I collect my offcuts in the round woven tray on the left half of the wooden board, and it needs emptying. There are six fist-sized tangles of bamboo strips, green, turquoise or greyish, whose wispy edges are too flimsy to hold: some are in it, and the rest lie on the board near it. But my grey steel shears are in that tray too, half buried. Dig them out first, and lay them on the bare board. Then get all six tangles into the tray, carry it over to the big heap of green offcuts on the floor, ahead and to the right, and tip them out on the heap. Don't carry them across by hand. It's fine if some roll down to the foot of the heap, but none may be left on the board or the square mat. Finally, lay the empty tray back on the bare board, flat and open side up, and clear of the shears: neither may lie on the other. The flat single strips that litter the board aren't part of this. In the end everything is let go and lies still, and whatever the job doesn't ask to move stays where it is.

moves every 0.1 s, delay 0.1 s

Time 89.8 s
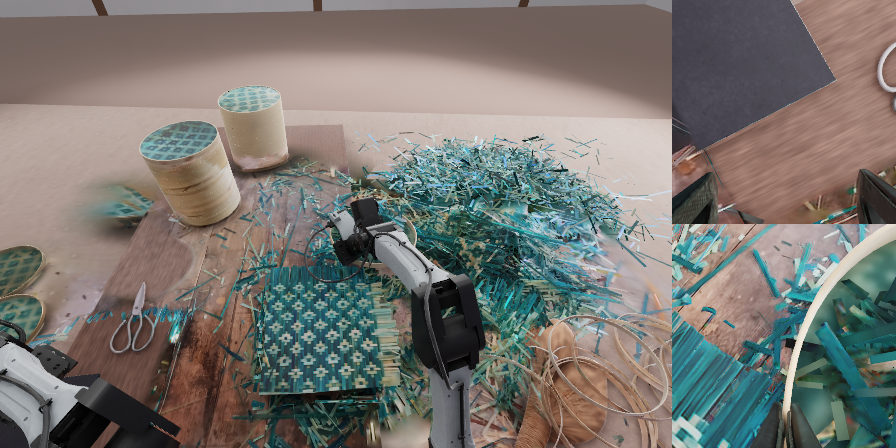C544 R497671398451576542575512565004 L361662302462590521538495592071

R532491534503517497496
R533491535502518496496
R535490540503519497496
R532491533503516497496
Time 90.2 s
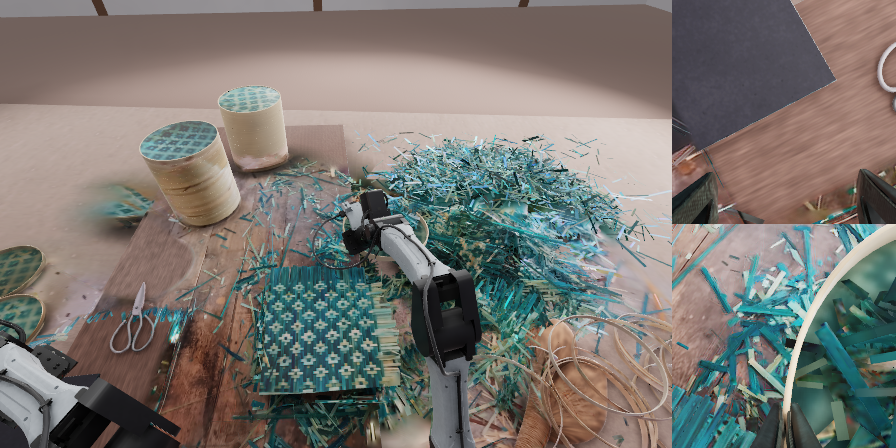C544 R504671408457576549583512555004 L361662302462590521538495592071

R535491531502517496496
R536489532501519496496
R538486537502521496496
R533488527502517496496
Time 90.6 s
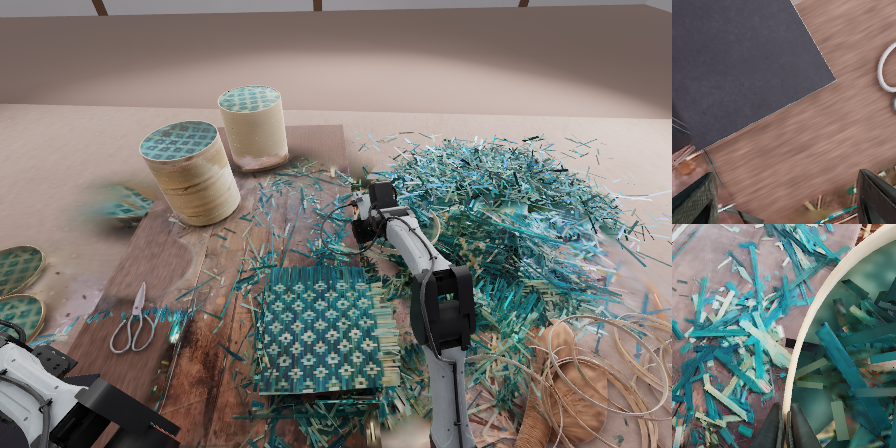C544 R512670418464576554590511543004 L361662302462590521538495592071

R535484523503516500496
R536480522504514504496
R532478523505512504496
R533468525509511509496
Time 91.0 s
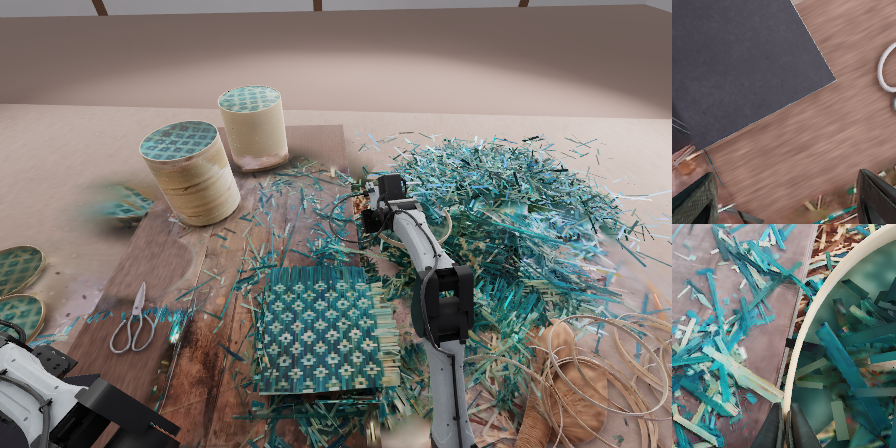C544 R521668425470574560594513531004 L361662302462590521538495592071

R532461523511508514496
R530452523514507519496
R531440526518506522496
R531432526520506523496
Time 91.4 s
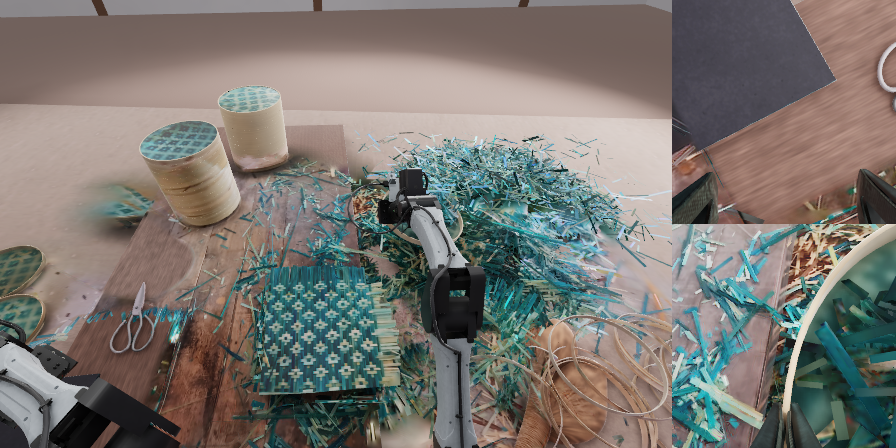C544 R532662431465567566594525524004 L361662302462590521538495592071

R530426524521506523496
R529424521522505523496
R529421520524504523496
R520432514521502517496
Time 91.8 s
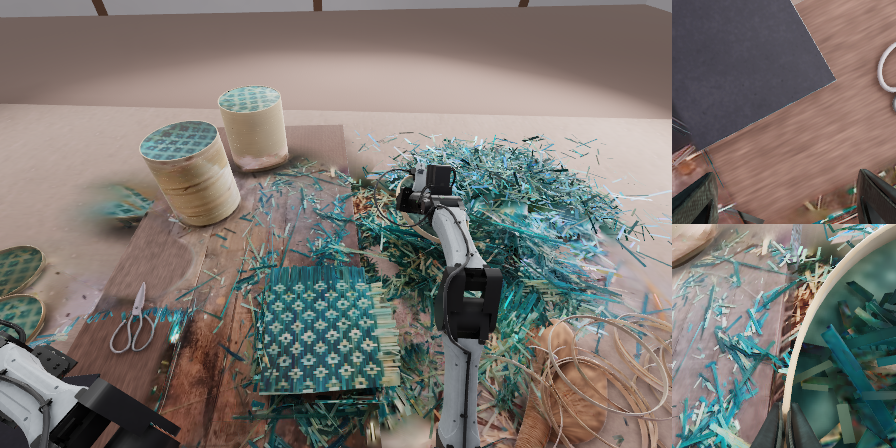C544 R543652437457549576588543521004 L361662302462590521538495592071

R522433512521502517496
R525435511520502518496
R532433511522502521496
R538433511522503522496
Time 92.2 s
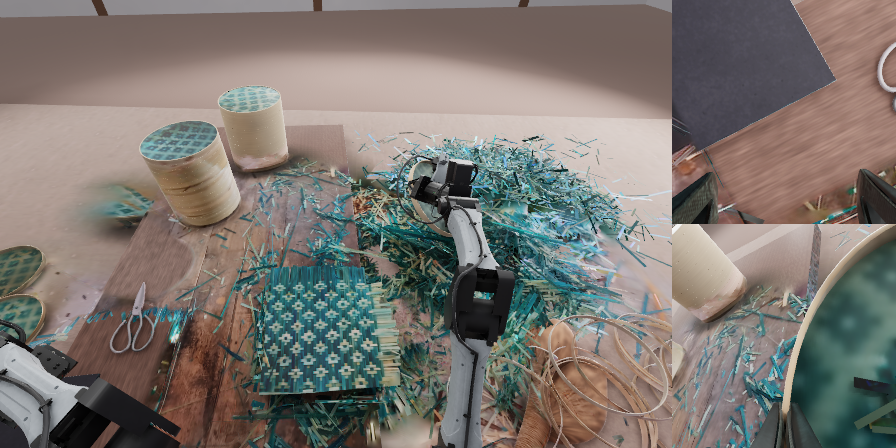C544 R552641440452530582579556525004 L361662302462590521538495592071

R544438508522504523496
R545446505521504523496
R541456501520503524496
R539462497519502524496
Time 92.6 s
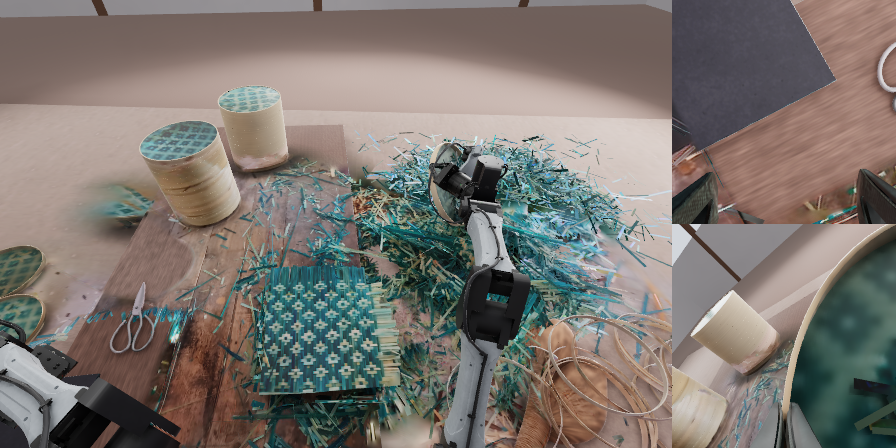C544 R567627441452504588566568532004 L361662302462590521538495592071

R537465492519502524496
R539464487520502524496
R540463482521503524496
R541462479522503524496
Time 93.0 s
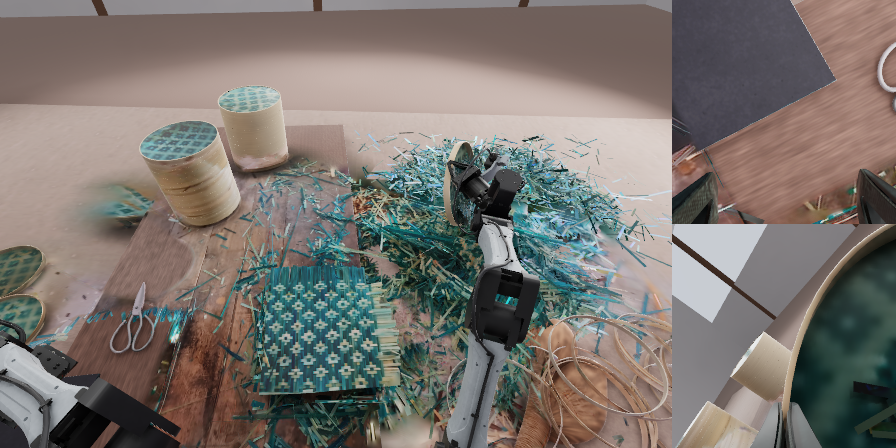C544 R580624439456483588548579539004 L361662302462590521538495592071

R539465477521503522496
R537468477520503520496
R537472476519504519496
R538475476518505519496
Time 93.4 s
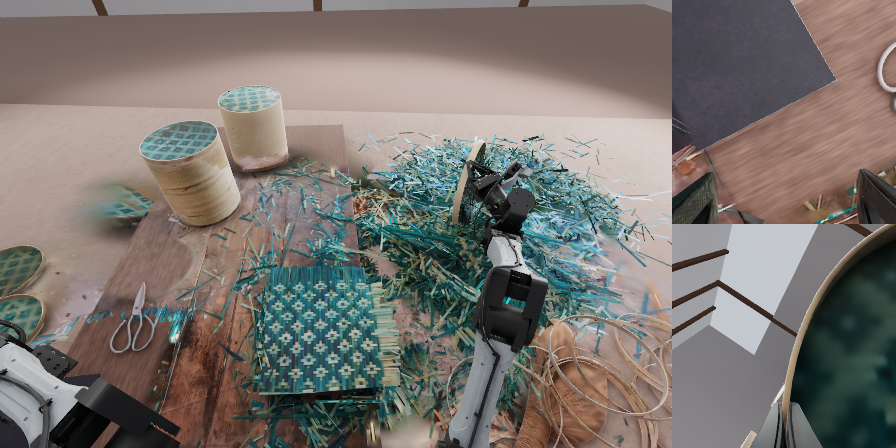C544 R591621433462464585532581549004 L361662302462590521538495592071

R529478481515505514496
R528480482514505514496
R526481483513505513496
R526484483512505513496
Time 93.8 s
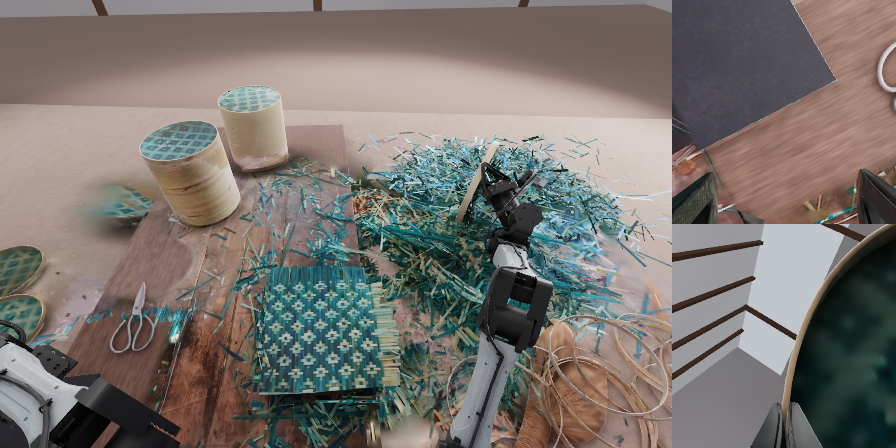C544 R598620428468452581522580556004 L361662302462590521538495592071

R524487486510506511496
R524488487509506510496
R522488489509506510496
R521489489509506509496
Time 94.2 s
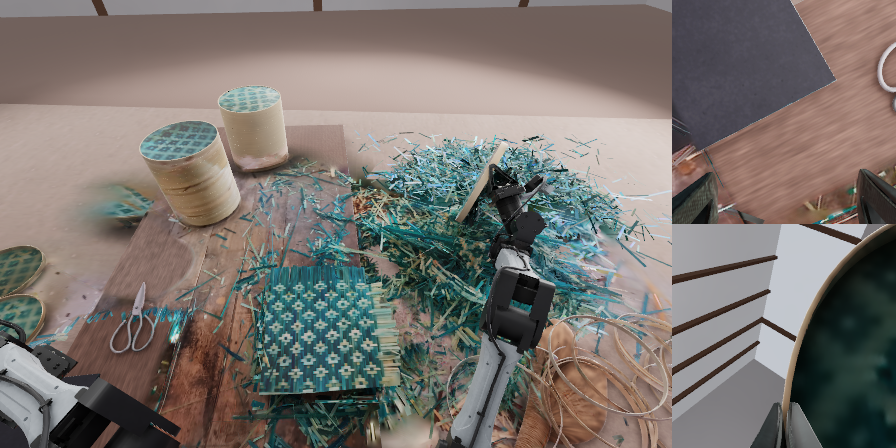C544 R602619425472445579517578560004 L361662302462590521538495592071

R521492491507506509496
R522496493506505510496
R522499494505505510496
R522501495504505510496
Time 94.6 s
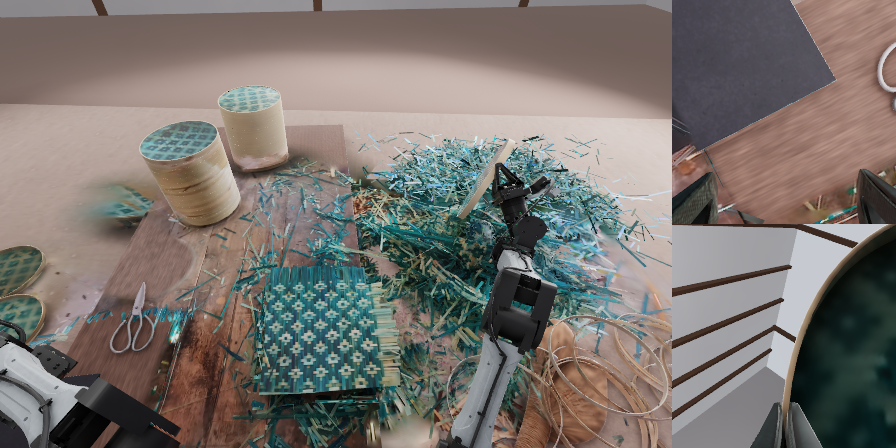C544 R604616422475439575515575565004 L361662302462590521538495592071

R519500496503505509496
R516498497503505508496
R514499499502504507496
R513498499502504506496
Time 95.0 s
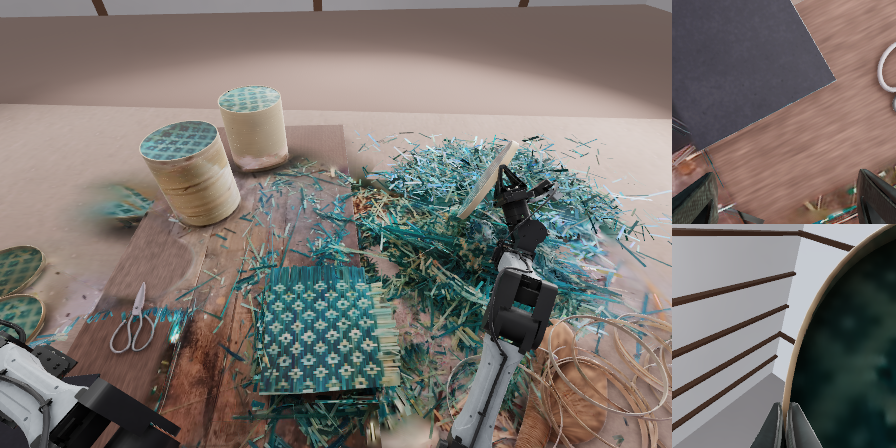C544 R606617421477437575513574566004 L361662302462590521538495592071

R513499500502504506496
R513499500502505505496
R512500500501504505496
R509499500501503503496
